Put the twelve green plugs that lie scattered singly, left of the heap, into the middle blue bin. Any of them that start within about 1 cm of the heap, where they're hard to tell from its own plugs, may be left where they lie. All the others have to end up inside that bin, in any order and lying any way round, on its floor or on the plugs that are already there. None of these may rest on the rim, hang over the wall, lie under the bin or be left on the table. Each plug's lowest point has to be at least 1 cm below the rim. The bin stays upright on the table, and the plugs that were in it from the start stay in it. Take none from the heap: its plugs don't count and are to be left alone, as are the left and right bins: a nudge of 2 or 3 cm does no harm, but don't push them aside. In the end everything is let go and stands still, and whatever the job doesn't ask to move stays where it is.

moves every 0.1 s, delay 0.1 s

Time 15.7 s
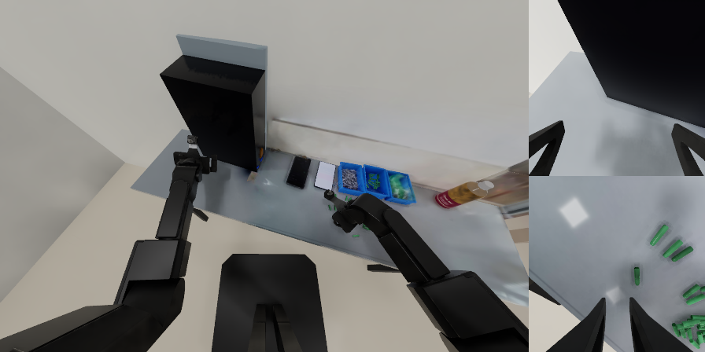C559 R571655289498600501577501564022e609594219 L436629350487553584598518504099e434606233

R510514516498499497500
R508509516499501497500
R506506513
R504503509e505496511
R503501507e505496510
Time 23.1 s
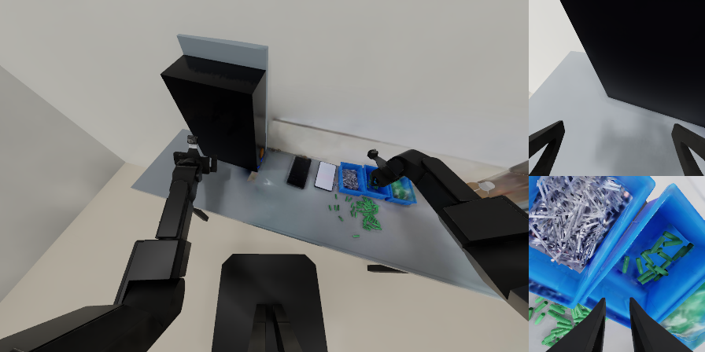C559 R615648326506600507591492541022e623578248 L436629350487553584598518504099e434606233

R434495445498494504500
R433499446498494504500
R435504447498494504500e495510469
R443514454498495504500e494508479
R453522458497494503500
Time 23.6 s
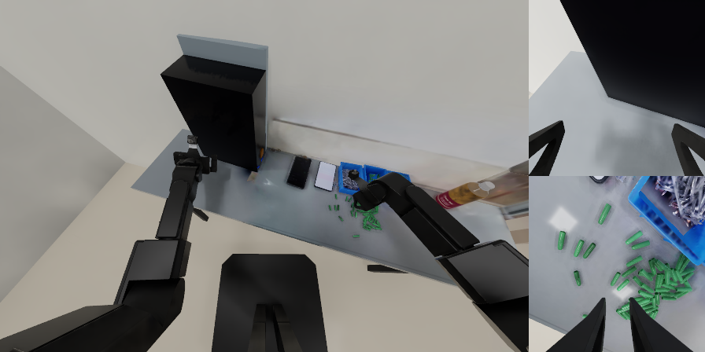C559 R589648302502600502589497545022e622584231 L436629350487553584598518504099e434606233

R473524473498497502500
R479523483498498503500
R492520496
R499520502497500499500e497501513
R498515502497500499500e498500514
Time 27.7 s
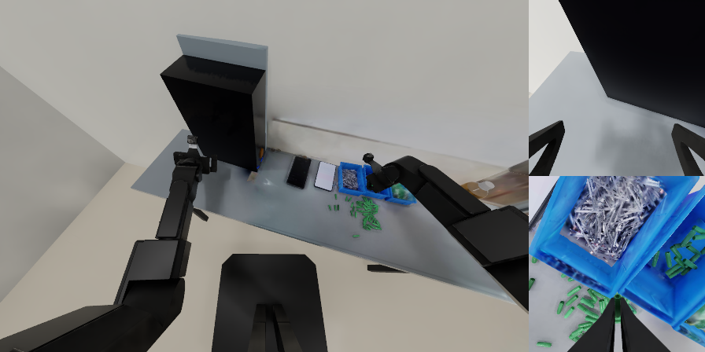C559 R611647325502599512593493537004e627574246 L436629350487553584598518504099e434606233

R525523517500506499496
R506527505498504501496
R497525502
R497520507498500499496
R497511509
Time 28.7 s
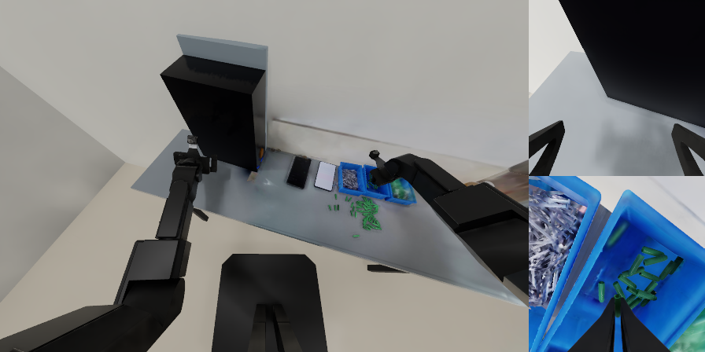C559 R623658335507599513595490529004e622574259 L436629350487553584598518504099e434606233

R492502501
R492502501
R492502501
R492502501
R494501501
R497500501
R499500500
hold
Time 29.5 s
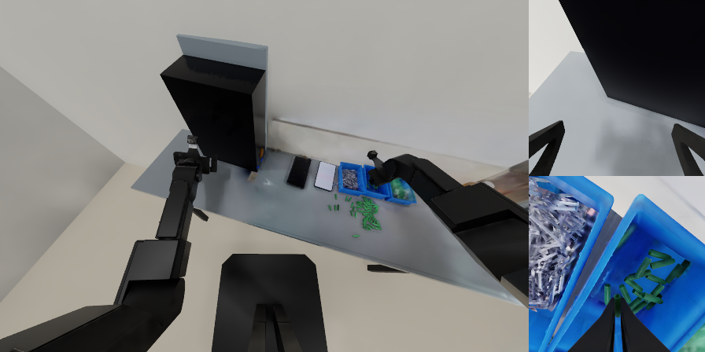C559 R622658335506599513595491530004e621574259 L436629350487553584598518504099e434606233

R499500501500500500514
R499500501500500500512
R503493498499501499510
R507487495499503499500
R497474492499504501500
R486464488499504502500
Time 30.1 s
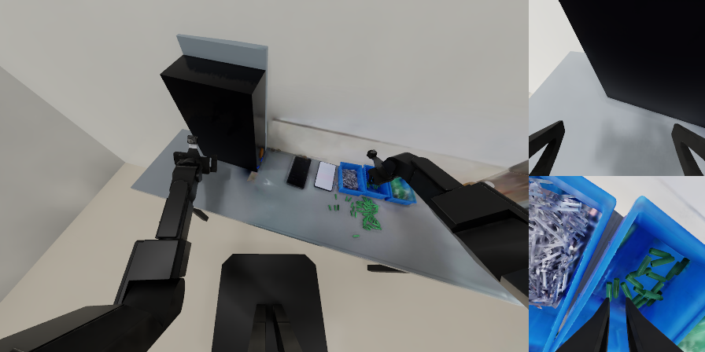C559 R620656335506599510596491528014e621575258 L436629350487553584598518504099e434606233

R466473474499504502500
R445484467499504504500
R429495459499503505500
R426499458499504505500
R423504459498503505500
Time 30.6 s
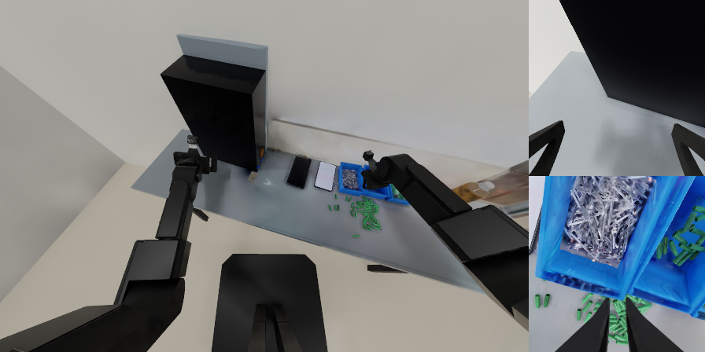C559 R602647321505600505599494515014e622580246 L436629350487553584598518504099e434606233

R427506459497504505500e480522483
R439513464498504505500e482517489
R448520467497502503500
R468523476497503502500
R479523484497501503500
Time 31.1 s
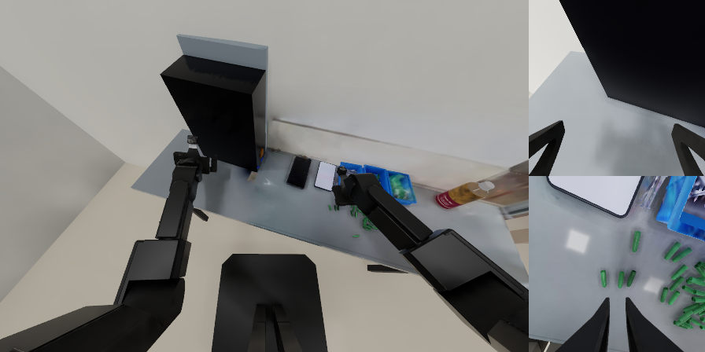C559 R573653307501600502600499506014e612590240 L436629350487553584598518504099e434606233

R498520496498501500500e499499507
R505520501497501498500e501496514
R507513503497500497500
R508504509
R507502504
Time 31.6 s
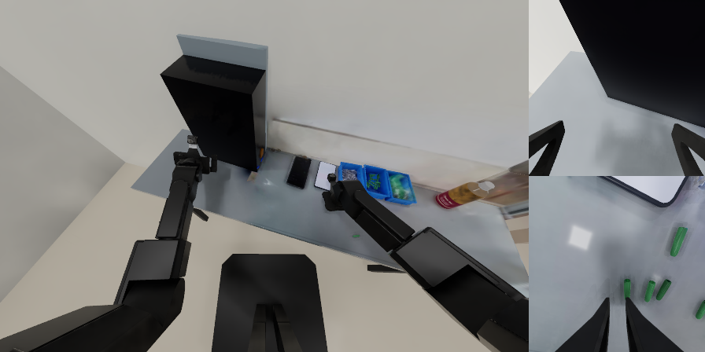C559 R570661306501600499600499506014e608593242 L436629350487553584598518504099e434606233

R505502499e504496503
R504500499
R504499500
R505498501
R504498501
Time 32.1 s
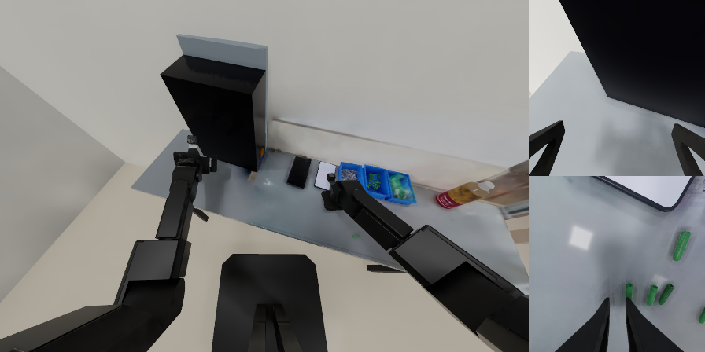C559 R569662306500600499600500506014e608592244 L436629350487553584598518504099e434606233

R504499501
R504499501
R504499501
R504499501
R505499501
R504499500
R504499499
R505499499
R504499499
R504499499
R504500499
R505499499
R505499499
R504499499
R504500499
R504499499
R504499499
R504499499
R504500499
R504500499
R504499499
R504500499
R504500499
R504499499
R504499499
R504499499
R504499499
R504499499
R503500499
hold
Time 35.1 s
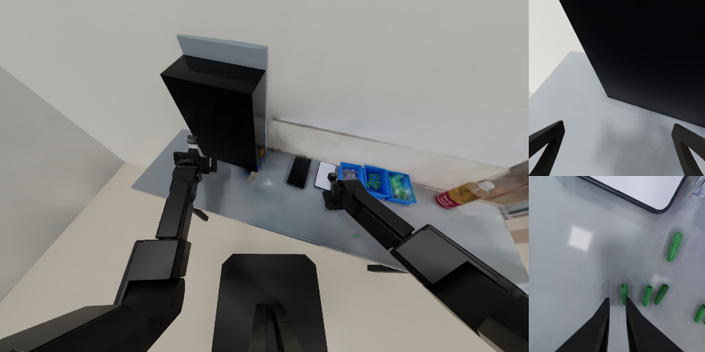C559 R570661307500600499600500505014e609592244 L436629350487553584598518504099e434606233

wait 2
R503502501
R506504501
R507507501
R506509502500501498500
R504507501e501497507
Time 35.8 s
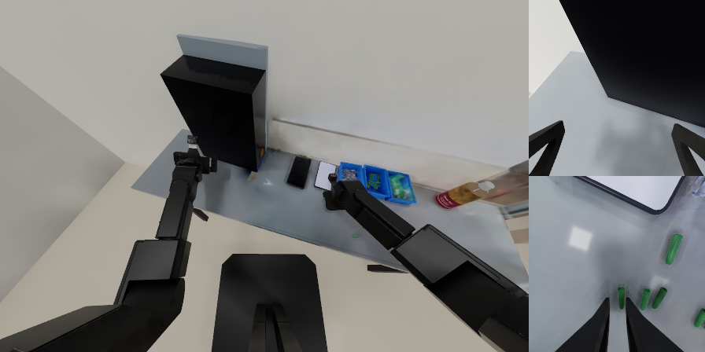C559 R571663307500600499600500505014e609592244 L436629350487553584598518504099e434606233

R500504501e502496508
R501501502500500499485
R501501501499500500485
hold
R502501501
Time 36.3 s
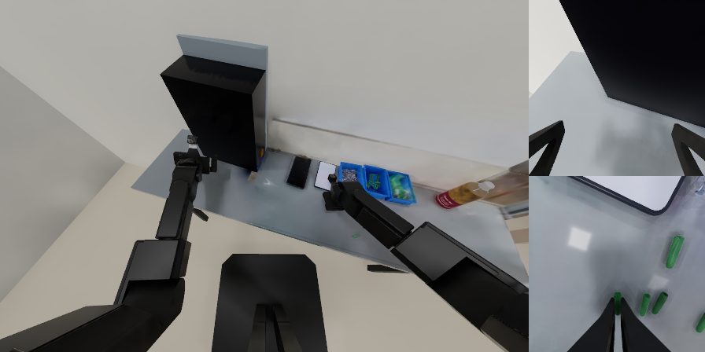C559 R571664307501600499600499505004e610591245 L436629350487553584598518504099e434606233

R502501501
R506494500500501499496
R510487499501502498496
R515473504502501498496
R515463507503500500496
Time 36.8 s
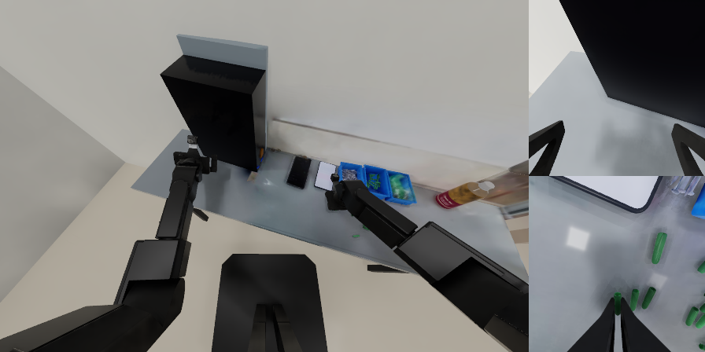C559 R574662307502600498600498503004e612589245 L436629350487553584598518504099e434606233

R531463517506500500496
R546466525507500500496e533469503
R563475529506502499496e533465505
R572480533507502497496
R573493528505504497496
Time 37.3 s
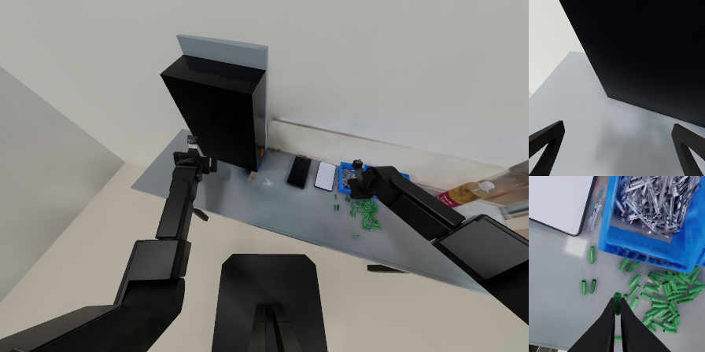C559 R593647315501600506600498505005e625577246 L436629350487553584598518504099e434606233

R574499524503504497496
R565508522502504498496
R558515520503505498496
R532523510501504499496
R512526502500503500496
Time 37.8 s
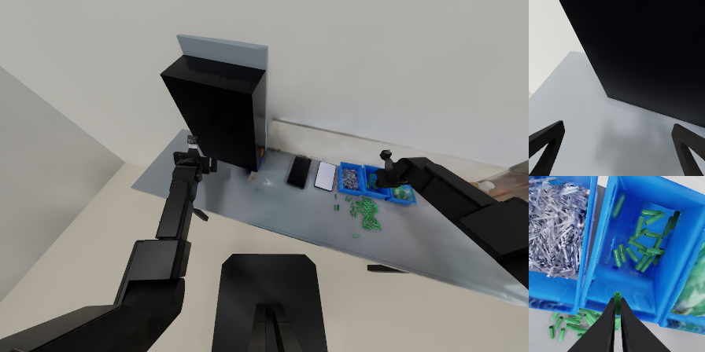C559 R622649326504599514600495503005e630570249 L436629350487553584598518504099e434606233

R498522506499501500496
R491521510
R491514512
R496509507499500499496
R497507502
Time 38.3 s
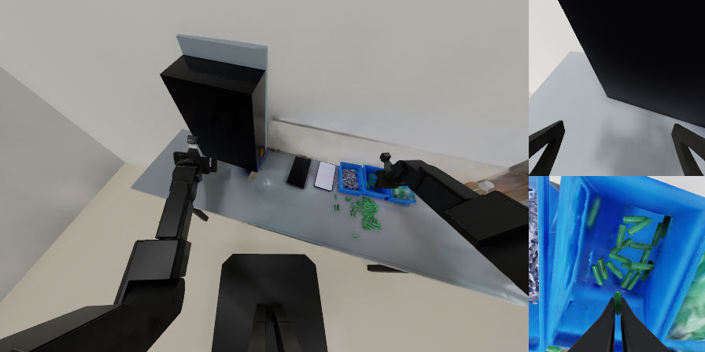C559 R625657329506599513600494500005e626571254 L436629350487553584598518504099e434606233

R492506502
R491504503
R491503503
R491503503
R491503503
R491503503
R491503503
R491503503
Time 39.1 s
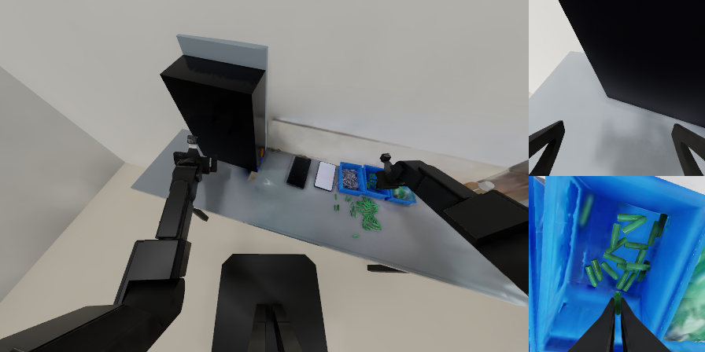C559 R626657329507599512600493500005e626572255 L436629350487553584598518504099e434606233

R493502502
R497501501
hold
hold
R500500501501500500519
R500500501501500500519
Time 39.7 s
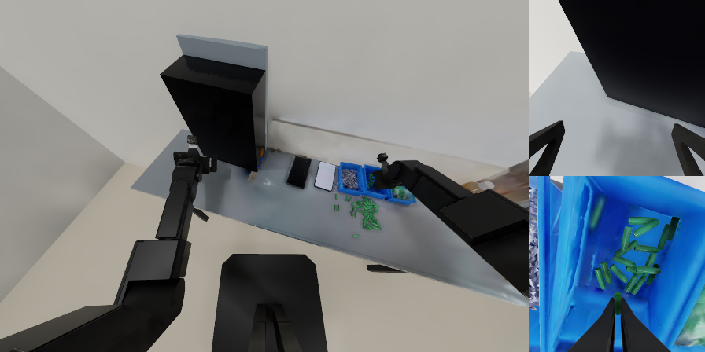C559 R624658330506599512600494501006e625572255 L436629350487553584598518504099e434606233

R504493497500501500516
R507486494501502500500
R493475490503502500500
R481467487506503501500
R452476481508501502500
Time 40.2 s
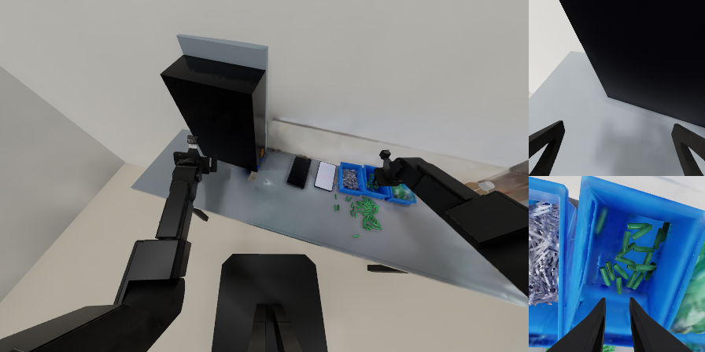C559 R622652330507598516600493496022e626573252 L436629350487553584598518504099e434606233

R430484479509500504500
R419494477509498504500
R415501477509499505500
R423514478508500506500e468537478
R436523478507499505500e467535478
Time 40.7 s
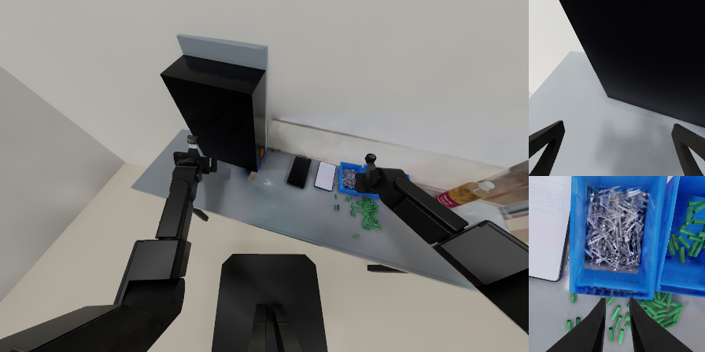C559 R594647323507595531599495490022e623581241 L436629350487553584598518504099e434606233

R462528482503501505500
R485526488502502503500
R502520499500502499500
R505522500497502498500
R503516502497501499500
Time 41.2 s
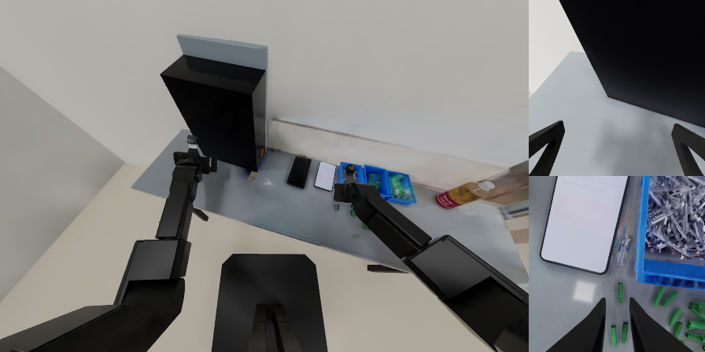C559 R580657320504592538599500489022e613590237 L436629350487553584598518504099e434606233

R501508504
R501501504
hold
R498501498
R498501498
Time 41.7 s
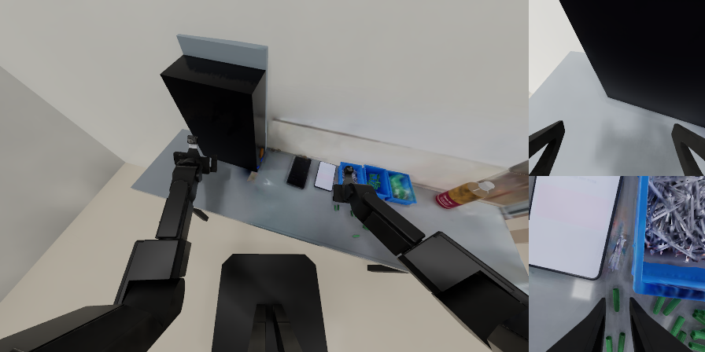C559 R581660321505593536599499489022e611591239 L436629350487553584598518504099e434606233

R499501498
R499501498
R499501498
R499501498
R499501498
R499501498
R499501499
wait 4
R501504500500499500500
R500508501500498500500
R501509500500498500500
R500508500
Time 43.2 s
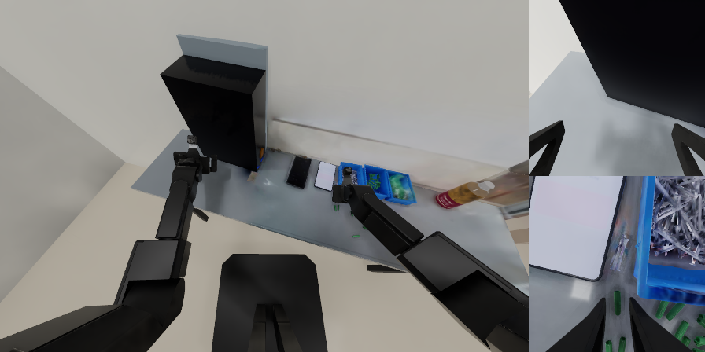C559 R581662321505593537600499491022e611591239 L436629350487553584598518504099e434606233

R500504501500499500500
R500503500
R499501501500499500478
R499501501500499500478
R503501500500501500490
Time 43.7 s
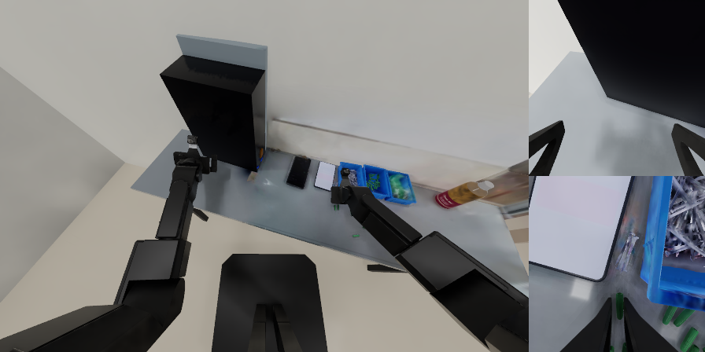C559 R579664321503593537600500494007e611592239 L436629350487553584598518504099e434606233

R507501500
R507501500
R507501499
R509494498499503499496
R511488497499505499496
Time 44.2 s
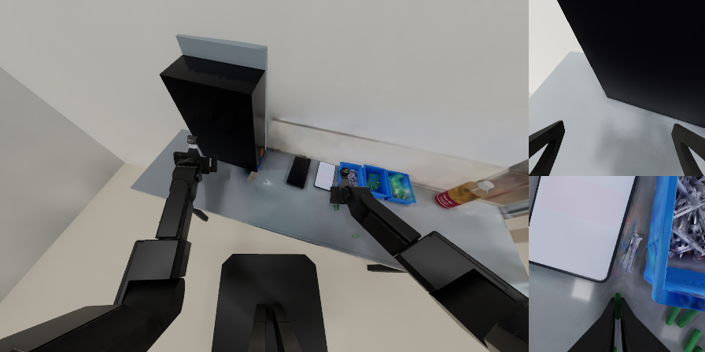C559 R579664321503593537600500493004e610592239 L436629350487553584598518504099e434606233

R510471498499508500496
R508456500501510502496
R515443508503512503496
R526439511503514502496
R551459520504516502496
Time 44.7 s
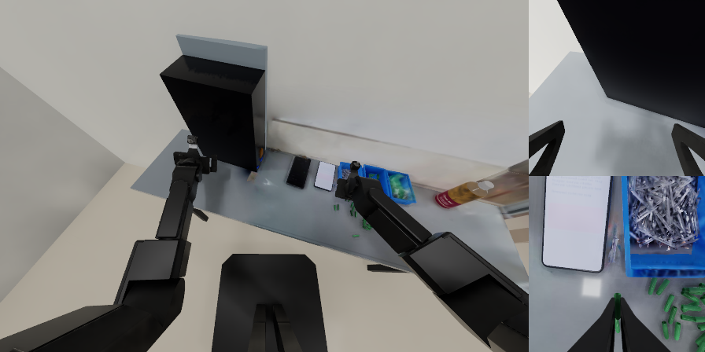C559 R582650320505595532597503475002e612591239 L436629350487553584598518504099e434606233

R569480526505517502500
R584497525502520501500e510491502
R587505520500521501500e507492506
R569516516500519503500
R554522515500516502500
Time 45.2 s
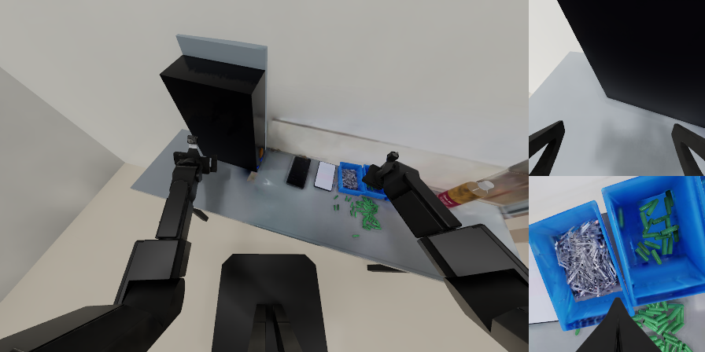C559 R610646329509594534586510449000e616587239 L436629350487553584598518504099e434606233

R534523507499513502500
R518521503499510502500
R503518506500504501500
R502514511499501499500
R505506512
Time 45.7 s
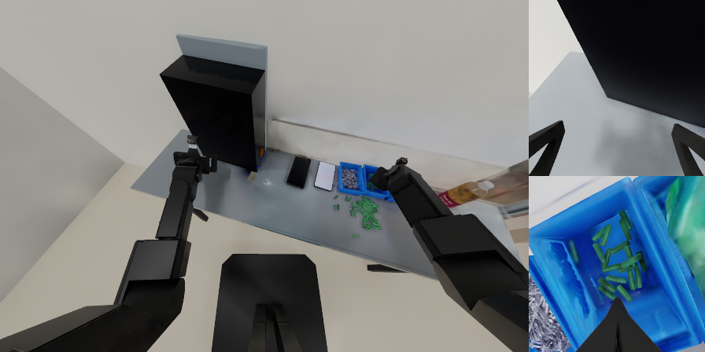C559 R623657332513594531577510437000e614588244 L436629350487553584598518504099e434606233

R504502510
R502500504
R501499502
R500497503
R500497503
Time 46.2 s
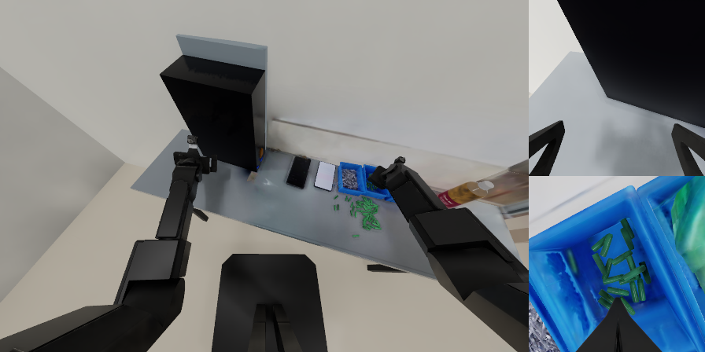C559 R624658334513594531577510437000e613588248 L436629350487553584598518504099e434606233

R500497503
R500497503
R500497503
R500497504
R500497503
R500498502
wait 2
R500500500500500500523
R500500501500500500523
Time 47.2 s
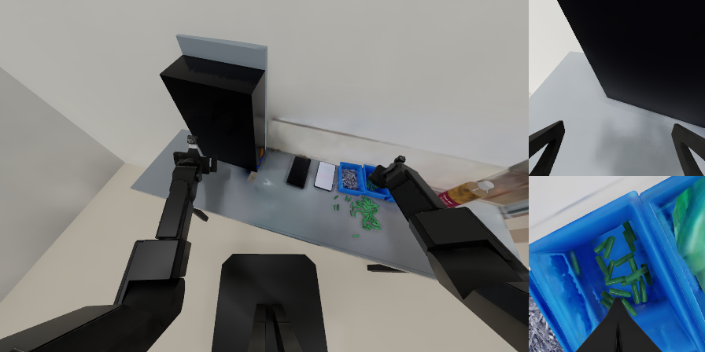C559 R624658335513594531577510437002e613588248 L436629350487553584598518504099e434606233

R504491498500501499519
R507483496499503498500
R492471492500503497500
R474464488500503497500
R448471480500502498500
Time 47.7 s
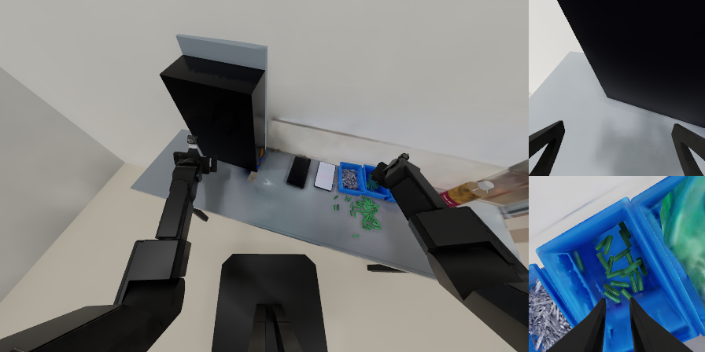C559 R622651333517594528573507432022e612589248 L436629350487553584598518504099e434606233

R432482474500503498500
R419495472501503500500
R412504471500502501500
R429519472499503500500
R446531477499503499500e450527485
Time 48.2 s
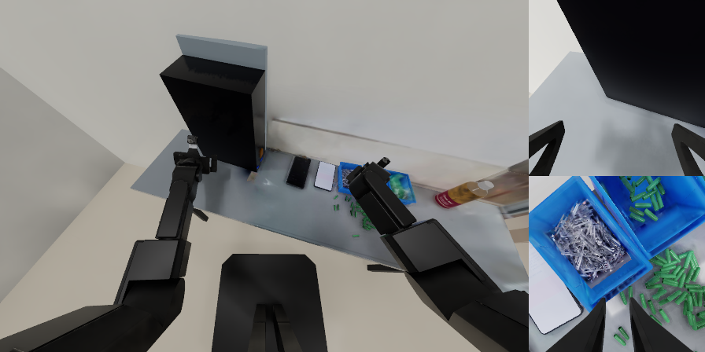C559 R592645322526593526565502424022e602596244 L436629350487553584598518504099e434606233

R471535482498504499500e456522483
R487538484496504502500
R506529493496504499500
R512522500496503498500
R506516501497502499500
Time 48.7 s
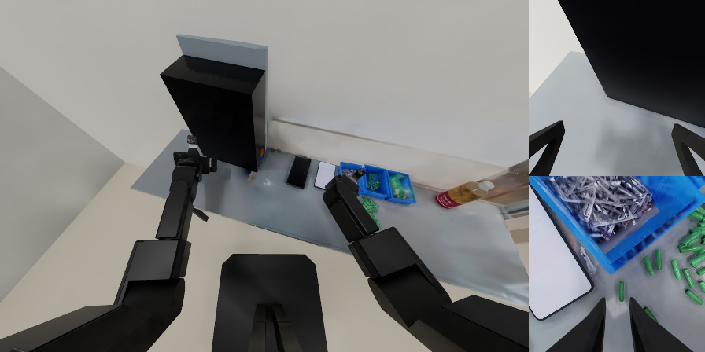C559 R580657319530592525563500422022e586604241 L436629350487553584598518504099e434606233

R501508504
R501502504
R503501501
R503501499
R503501499
